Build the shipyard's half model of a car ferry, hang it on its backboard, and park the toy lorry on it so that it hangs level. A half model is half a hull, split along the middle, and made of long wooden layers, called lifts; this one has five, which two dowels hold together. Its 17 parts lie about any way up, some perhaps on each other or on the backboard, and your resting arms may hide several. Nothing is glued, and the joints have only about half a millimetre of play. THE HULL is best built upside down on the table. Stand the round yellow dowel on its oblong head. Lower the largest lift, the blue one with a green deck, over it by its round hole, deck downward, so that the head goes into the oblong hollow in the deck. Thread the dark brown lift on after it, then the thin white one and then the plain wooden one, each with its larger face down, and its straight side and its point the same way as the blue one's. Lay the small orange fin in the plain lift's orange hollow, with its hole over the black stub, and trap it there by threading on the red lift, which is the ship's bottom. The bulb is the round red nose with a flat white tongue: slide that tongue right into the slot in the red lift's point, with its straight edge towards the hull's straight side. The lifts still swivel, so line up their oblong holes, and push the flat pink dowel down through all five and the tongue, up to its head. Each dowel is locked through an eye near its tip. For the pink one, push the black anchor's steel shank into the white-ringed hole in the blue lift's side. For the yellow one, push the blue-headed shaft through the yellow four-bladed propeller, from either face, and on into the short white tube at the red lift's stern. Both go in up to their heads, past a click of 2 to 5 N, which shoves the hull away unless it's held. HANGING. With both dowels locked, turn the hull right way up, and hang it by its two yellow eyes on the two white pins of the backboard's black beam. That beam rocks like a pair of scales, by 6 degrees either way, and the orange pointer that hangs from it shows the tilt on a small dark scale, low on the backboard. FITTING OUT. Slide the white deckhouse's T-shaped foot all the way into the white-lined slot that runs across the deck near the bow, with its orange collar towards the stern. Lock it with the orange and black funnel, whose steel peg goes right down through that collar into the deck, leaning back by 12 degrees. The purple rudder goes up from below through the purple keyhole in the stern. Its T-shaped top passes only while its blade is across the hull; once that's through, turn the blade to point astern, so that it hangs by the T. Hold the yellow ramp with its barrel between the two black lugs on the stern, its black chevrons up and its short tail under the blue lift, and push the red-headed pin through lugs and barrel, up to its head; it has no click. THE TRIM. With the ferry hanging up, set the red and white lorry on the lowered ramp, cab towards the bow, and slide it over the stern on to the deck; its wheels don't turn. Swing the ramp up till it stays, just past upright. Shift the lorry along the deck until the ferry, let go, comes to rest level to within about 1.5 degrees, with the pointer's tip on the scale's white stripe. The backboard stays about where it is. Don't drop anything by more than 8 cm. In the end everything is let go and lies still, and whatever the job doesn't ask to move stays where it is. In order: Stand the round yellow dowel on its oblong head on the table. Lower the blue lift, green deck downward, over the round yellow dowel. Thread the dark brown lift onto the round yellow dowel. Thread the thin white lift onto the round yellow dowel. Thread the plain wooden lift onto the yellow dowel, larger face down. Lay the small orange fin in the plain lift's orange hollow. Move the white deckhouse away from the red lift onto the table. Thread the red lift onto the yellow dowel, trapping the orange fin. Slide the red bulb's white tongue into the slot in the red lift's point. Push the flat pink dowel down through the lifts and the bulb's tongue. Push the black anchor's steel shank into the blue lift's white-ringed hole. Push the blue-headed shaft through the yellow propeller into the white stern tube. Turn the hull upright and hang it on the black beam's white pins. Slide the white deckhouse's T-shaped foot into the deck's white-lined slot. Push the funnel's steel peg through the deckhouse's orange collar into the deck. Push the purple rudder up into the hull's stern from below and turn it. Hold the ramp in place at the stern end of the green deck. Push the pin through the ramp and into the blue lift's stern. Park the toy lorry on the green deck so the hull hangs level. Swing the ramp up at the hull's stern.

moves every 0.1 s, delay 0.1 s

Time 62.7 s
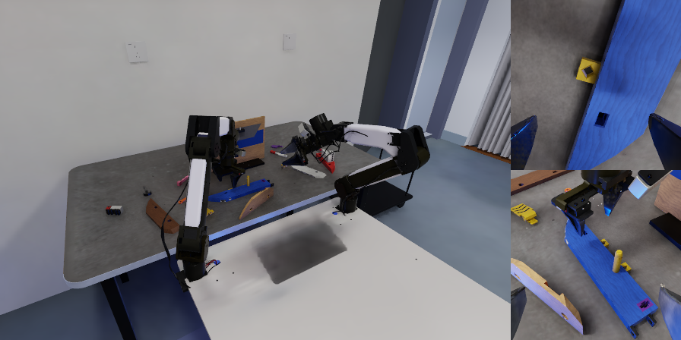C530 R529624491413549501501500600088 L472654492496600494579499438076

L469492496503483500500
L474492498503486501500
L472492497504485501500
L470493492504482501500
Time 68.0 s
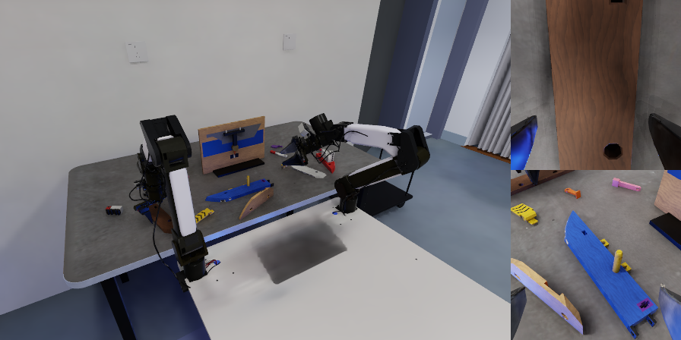C530 R529624491413549501501500600088 L421663449500600500572500569076

L502508500
L502504500
L501502500
L501501499500500499460
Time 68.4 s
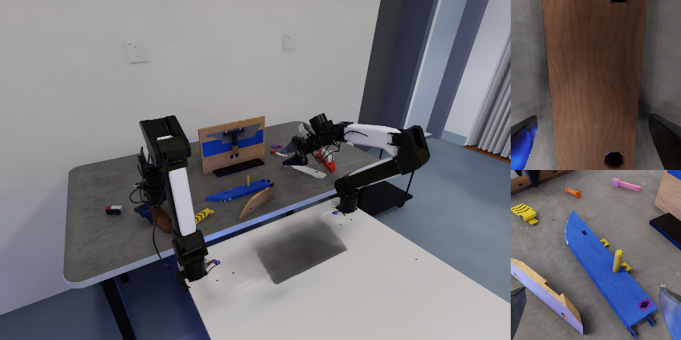C530 R529624491413549501501500600088 L421664449500600500572500569076

L502501499500500499460
L502501500501500499460
L502501500500500499460
L501501500500500499460
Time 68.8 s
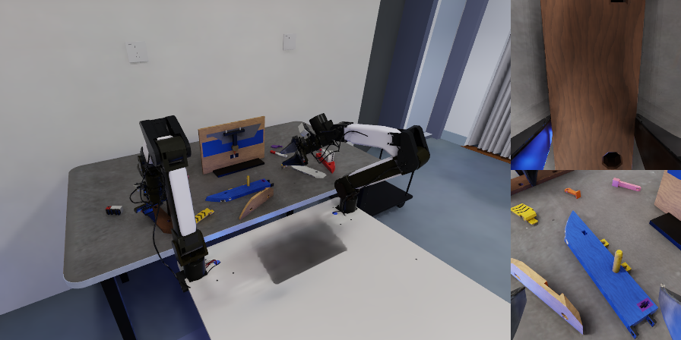C530 R529624491413549501501500600088 L421664449500600500572500569054

L501501499500500499460
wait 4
L501489500
L501478501
L508473514500492500490
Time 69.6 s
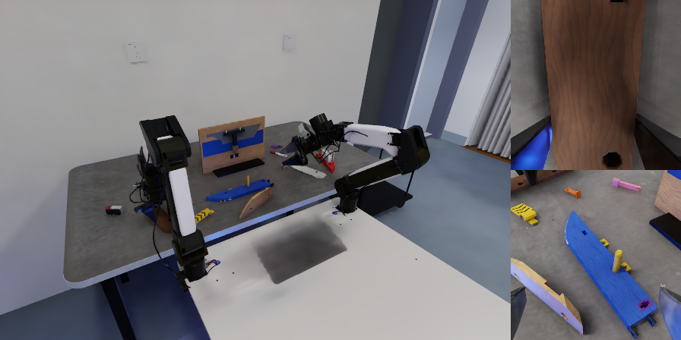C530 R529624491413549501501500600088 L421661449501600500572499569054

L515474525500485501490
L522482530499481500490
L522488528499479500490
L516494518499484500490
